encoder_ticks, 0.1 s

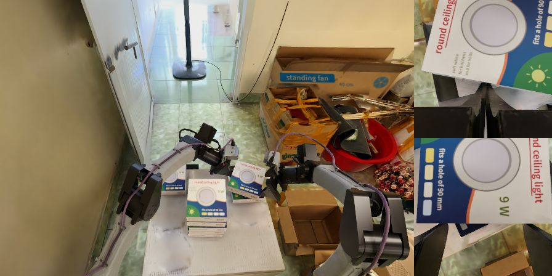R joints -4 100 62 -30 -50 -61, 362 -226 85, 29 75 -59, 92 -38 -3, 86. L joints -32 144 125 -40 55 53, 412 -96 79, -19 -85 -49, -98 21 2, 0. Camera -60 16 835, 66 -2 -75, -1 -100 2
1998,3184,2751,1702,1475,1354,86,1679,3689,3466,1596,2677,2648,0

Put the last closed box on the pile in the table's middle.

2016,3135,2773,1705,1432,1366,87,1662,3666,3503,1563,2706,2651,0
